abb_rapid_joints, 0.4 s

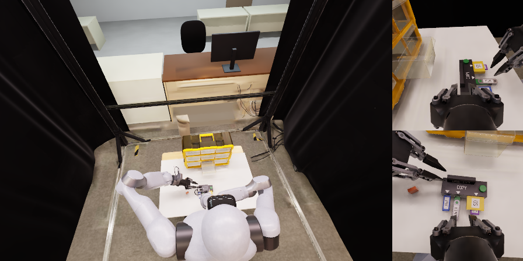R joints -10 67 -69 114 117 3 85, 311 0 51, 35 -4 -94, 8 -99 7, 30. L joints -26 -51 114 -85 -63 -22 24, 411 60 66, -2 -76 -64, -100 2 0, 27. Camera -80 74 1383, 63 -3 -78, -9 -100 -3
T_ROB_R: MoveAbsJ [-9.7,67.0,-69.3,114.1,117.4,2.5,84.9], vmax, fine, tool0;
T_ROB_R: g_MoveTo 30.1;
T_ROB_L: MoveAbsJ [-26.3,-50.5,114.1,-84.6,-62.7,-22.5,23.9], vmax, fine, tool0;
T_ROB_L: g_MoveTo 26.7;

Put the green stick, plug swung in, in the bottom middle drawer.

T_ROB_R: MoveAbsJ [-7.1,68.4,-70.7,112.7,122.7,8.1,82.7], vmax, fine, tool0;
T_ROB_R: g_MoveTo 30.4;
